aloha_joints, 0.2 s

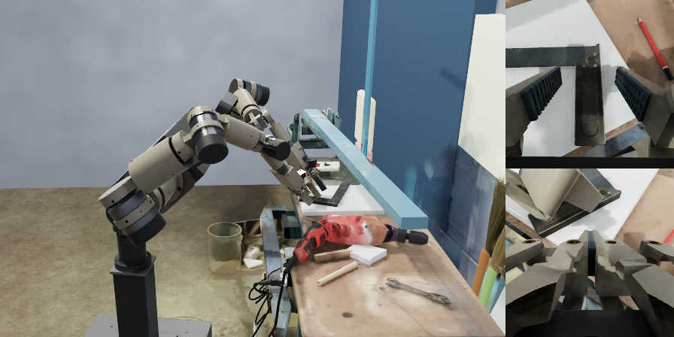R joints 80 91 129 74 -36 22 1, 651 -48 47, 47 44 -77, 69 -73 0, 0. L joints -100 114 33 -68 -125 52 -65, 691 12 57, 60 -16 -78, -27 -96 -1, 58. Base. Camera 690 -1762 782, -12 93 -34, 99 13 0
[-1.748, 1.994, 0.580, -1.189, -2.186, 0.909, -1.140, 0.76, 1.398, 1.591, 2.257, 1.293, -0.629, 0.386, 0.016, 0.00, 0.000, 0.000, 0.000]

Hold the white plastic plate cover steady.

[-1.742, 2.000, 0.582, -1.175, -2.190, 0.919, -1.140, 0.75, 1.396, 1.593, 2.254, 1.295, -0.630, 0.382, 0.017, 0.00, 0.000, 0.000, 0.000]
